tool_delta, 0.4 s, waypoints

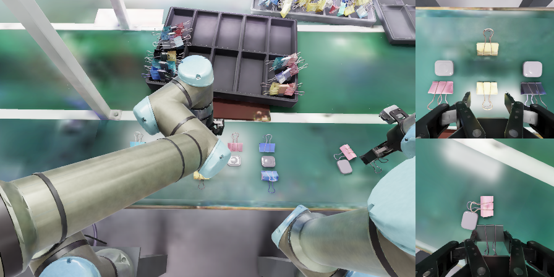R 521 695 262, -1 100 -3, 92 3 40, 52. L -22 703 334, 2 100 -4, -100 2 2, 65. Camera 777, 0 90 43, 100 0 0

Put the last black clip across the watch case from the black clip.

R500500498500500500460 L464619476500498500501
